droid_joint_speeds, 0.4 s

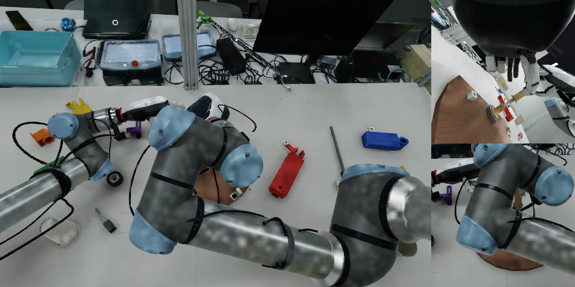R joints 31 -23 84 -255 -62 -117, 602 -59 214, 0 1 -100, 95 31 0, 37, tips -29 110 191, -30 161 192, -52 159 185, -19 106 114, -62 116 85. L joints -48 -139 -43 -50 108 41, 652 40 162, -72 -65 24, -69 71 -15, 61, tips -66 -92 182, -64 -172 185, -84 -159 173, -37 -102 119, -79 -117 77. Camera 186 -29 844, 50 -7 -86, -6 -100 5

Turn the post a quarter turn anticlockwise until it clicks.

[0.00, 0.00, 0.00, 0.00, 0.00, 0.00, 1.00, 0.000, 0.016, -0.011, 0.000, -0.022, -0.011, 0.000, 0.000, 0.000, 0.000, 0.000, 0.000, 0.000, 0.000, 0.000, 0.00, 0.00, 0.00, 0.00, 0.00, 0.00, 0.43, 0.000, 0.000, 0.000, 0.000, 0.000, 0.000, 0.000, 0.000, 0.000, 0.000, 0.000, 0.000, 0.000, 0.000, 0.000]
